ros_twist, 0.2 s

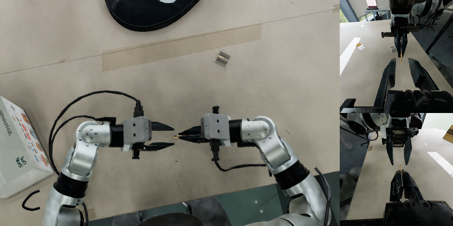R 238 -75 76, 17 92 -35, 98 -19 -1, 2. L 244 -43 84, -18 -93 -33, -98 19 1, 27. Camera 113 -14 1008, 19 -4 -98, -23 -97 0

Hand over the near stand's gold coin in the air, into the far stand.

right_twist: {linear: {x: 0.000, y: 0.000, z: 0.000}, angular: {x: 0.00, y: 0.00, z: 0.00}}
right_gripper: {position: 0.000}
left_twist: {linear: {x: -0.004, y: -0.024, z: -0.010}, angular: {x: 0.00, y: 0.00, z: 0.00}}
left_gripper: {position: 0.027}
